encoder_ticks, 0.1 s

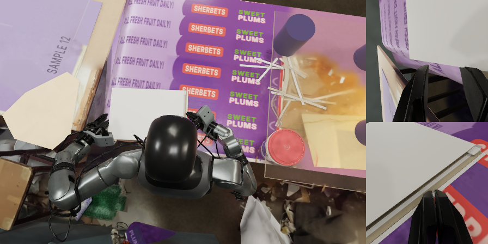R joints 2 -29 17 -39 26 38 29, 206 -20 9, 46 81 -37, 81 -55 -20, 0. L joints 69 64 37 -10 29 -42 15, 147 291 23, 80 -32 -51, -55 -3 -83, 29. Camera -5 -5 928, 19 0 -98, 12 -99 2
2071,1721,2242,1604,2341,2482,2372,0,2836,2781,2464,1933,2381,1574,2214,29

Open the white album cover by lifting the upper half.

2071,1721,2242,1604,2341,2482,2372,0,2836,2773,2461,1907,2380,1590,2207,30
